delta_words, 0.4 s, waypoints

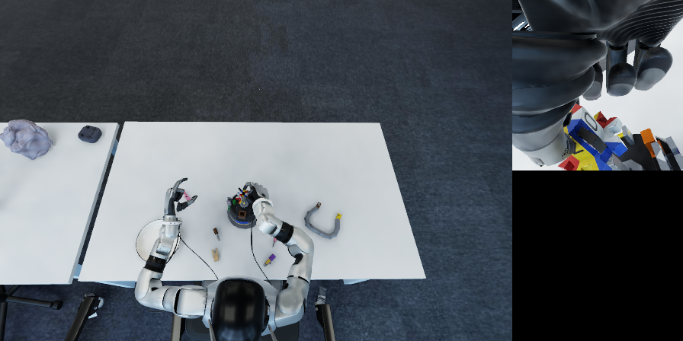R -29 915 390, -86 49 17, 19 0 98, 29, tips -40 73 130, -38 115 129, -32 75 77, -47 78 73, -57 81 60. L -218 843 376, 85 -2 52, -46 -52 73, 60, tips 9 62 135, 6 137 131, 14 81 76, 29 84 75, 42 84 66. Camera 1121, 2 88 48, 100 -2 0

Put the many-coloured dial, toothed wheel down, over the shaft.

R down 5 near 1 tipnear 1 close 29t500500500 L right 0 tipaway 0 open 4t500500500i500500500l500500500
